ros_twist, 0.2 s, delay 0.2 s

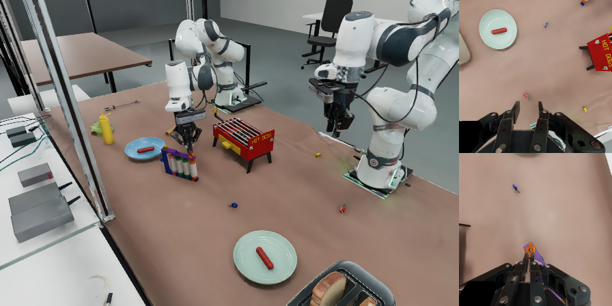R 614 11 154, 7 25 -97, 99 -15 3, 4. L 331 470 341, 0 0 -100, -42 -91 0, 34. Camera 1126 908 806, -53 -65 -55, -78 63 0

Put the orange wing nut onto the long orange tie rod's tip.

right_twist: {linear: {x: 0.005, y: 0.000, z: -0.008}, angular: {x: 0.00, y: 0.00, z: 0.00}}
right_gripper: {position: 0.019}
left_twist: {linear: {x: 0.000, y: 0.000, z: 0.000}, angular: {x: 0.00, y: 0.00, z: 0.00}}
left_gripper: {position: 0.034}
